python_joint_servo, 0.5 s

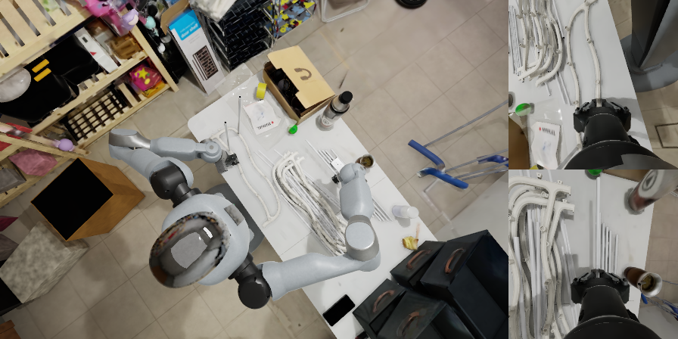R joints -144 -73 64 73 59 -25 -33, 584 -179 76, 16 0 -99, 99 0 16, 10. L joints 106 -34 -20 -130 42 20 53, 229 209 16, 26 -25 -93, -91 26 -33, 14. Camera 166 -11 1401, 8 10 -99, 77 -64 0
right.servo_j([-2.522, -1.275, 1.122, 1.271, 1.023, -0.433, -0.572])
right.gripper.move(0.010)
left.servo_j([1.844, -0.602, -0.353, -2.276, 0.725, 0.343, 0.917])
left.gripper.move(0.014)

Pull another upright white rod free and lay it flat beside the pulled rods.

right.servo_j([-2.613, -1.288, 1.110, 1.180, 1.006, -0.388, -0.550])
right.gripper.move(0.000)
left.servo_j([1.847, -0.602, -0.349, -2.268, 0.724, 0.344, 0.921])
left.gripper.move(0.000)
